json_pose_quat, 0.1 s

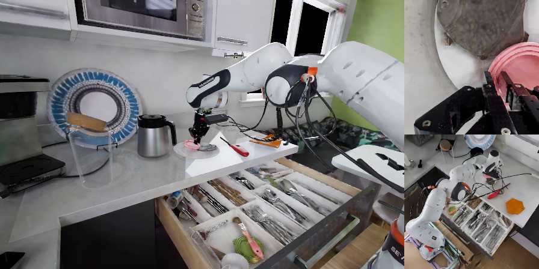R 818 82 30, 18 6 -98, -27 96 1, 15. Camera -33 553 378, 82 -48 -30, -49 -87 4
{"arm": {"position": [0.818, 0.082, 0.030], "rotation": [0.092, -0.136, 0.986, 0.018], "gripper": 0.015}}

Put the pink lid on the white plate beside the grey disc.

{"arm": {"position": [0.829, 0.097, 0.029], "rotation": [0.112, -0.134, 0.984, 0.029], "gripper": 0.000}}
